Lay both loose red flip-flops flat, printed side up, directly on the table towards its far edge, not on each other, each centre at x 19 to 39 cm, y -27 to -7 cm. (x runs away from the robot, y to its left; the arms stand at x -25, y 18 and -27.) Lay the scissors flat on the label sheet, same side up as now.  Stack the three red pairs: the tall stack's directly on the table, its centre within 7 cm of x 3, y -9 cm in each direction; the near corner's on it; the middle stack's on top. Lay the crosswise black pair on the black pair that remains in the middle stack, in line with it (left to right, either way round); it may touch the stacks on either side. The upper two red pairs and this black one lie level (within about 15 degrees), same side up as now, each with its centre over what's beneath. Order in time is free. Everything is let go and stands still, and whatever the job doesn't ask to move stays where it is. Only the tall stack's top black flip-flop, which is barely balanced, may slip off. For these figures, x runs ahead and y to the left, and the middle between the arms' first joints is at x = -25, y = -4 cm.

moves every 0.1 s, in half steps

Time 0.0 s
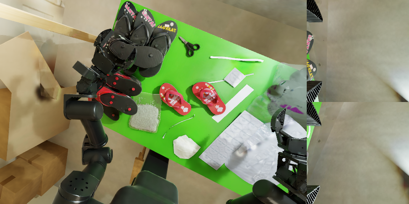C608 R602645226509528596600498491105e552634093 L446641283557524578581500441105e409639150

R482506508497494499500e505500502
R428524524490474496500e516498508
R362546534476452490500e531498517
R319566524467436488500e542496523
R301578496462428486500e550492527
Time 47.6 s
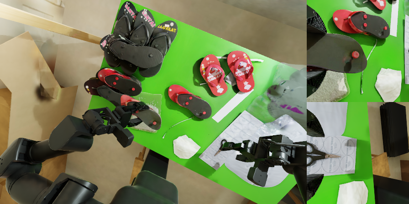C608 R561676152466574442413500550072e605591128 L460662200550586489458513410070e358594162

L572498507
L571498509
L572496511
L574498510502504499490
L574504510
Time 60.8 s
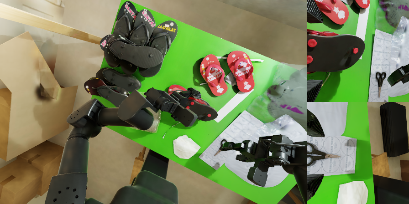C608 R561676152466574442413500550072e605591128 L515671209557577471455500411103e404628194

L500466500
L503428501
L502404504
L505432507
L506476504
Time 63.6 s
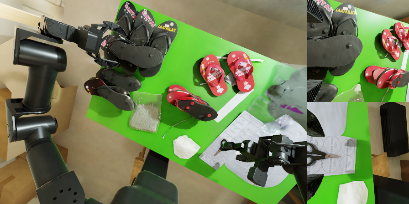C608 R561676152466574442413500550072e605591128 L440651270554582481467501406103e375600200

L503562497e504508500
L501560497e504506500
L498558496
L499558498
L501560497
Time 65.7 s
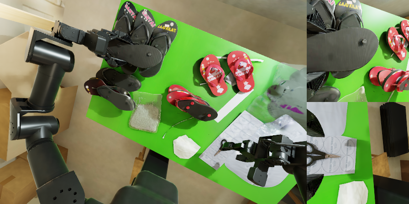C608 R561676152466574442413500550072e605591128 L440660269555582481467500405077e375601200

hold
L503496501
L503496501
hold
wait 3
L494500476
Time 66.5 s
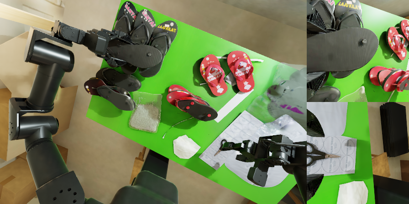C608 R561676152466574442413500550072e605591128 L441660268555582481467500406077e374599200

L488504451
L479510435499502503490
L479512429
L480512426
L479512424
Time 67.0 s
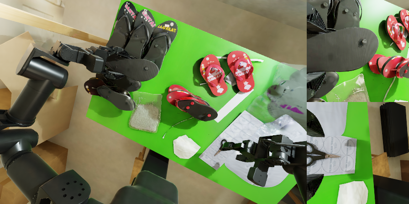C608 R561676152466574442413500550072e605591128 L437661253555581482467501405077e364585192

L479512424496504502490
L478514422497506503490
L472522418496506506490
L467524416495502504490
L479532435
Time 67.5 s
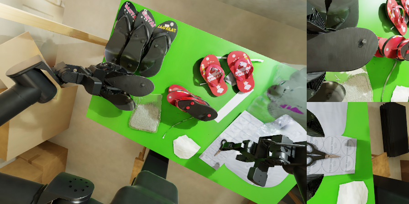C608 R561676152466574442413500550072e605591128 L432664235554582481465501406077e364555196

L487542449
L492556471
L498562486
L499546498
L501524502
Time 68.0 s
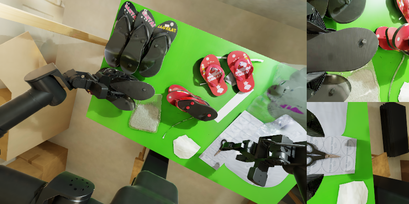C608 R561676152466574442413500550072e605591128 L432676230554581480465500406077e361563194

L498510505500500500514
L497504503500500500511
L499502503501500502508
hold
hold
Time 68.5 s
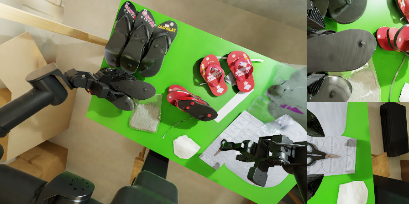C608 R561676152466574442413500550072e605591128 L432677230554582480465500406087e361565194

hold
hold
L498482501
L498464501
L500438500
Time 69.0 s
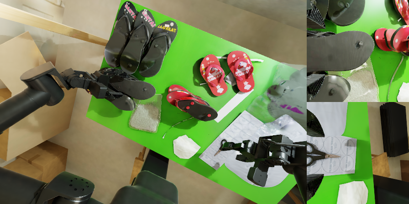C608 R561676152466574442413500550072e605591128 L431672230554582480465500406087e363558195

L498422496
L497414499
L497416499
L500450500
L499486498
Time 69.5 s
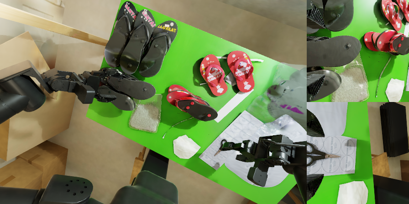C608 R561676152466574442413500550072e605591128 L431654231554582480465500406087e367540195

L498500496
hold
hold
hold
hold
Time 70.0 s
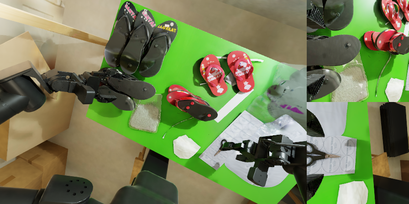C608 R561676152466574442413500550072e605591128 L431655230554582480465500406087e367540195

hold
hold
hold
hold
hold
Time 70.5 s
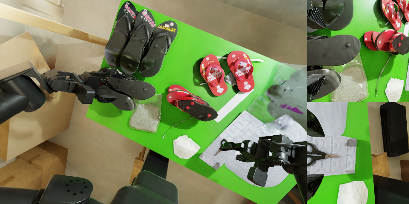C608 R561676152466574442413500550072e605591128 L431655230554582480465500406087e367540195

hold
hold
hold
hold
hold
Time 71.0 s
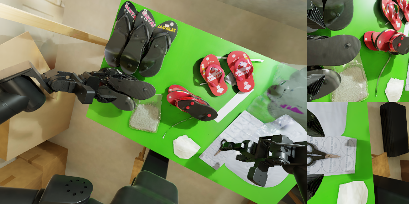C608 R561676152466574442413500550072e605591128 L431655230554582480465500406087e367540195

done
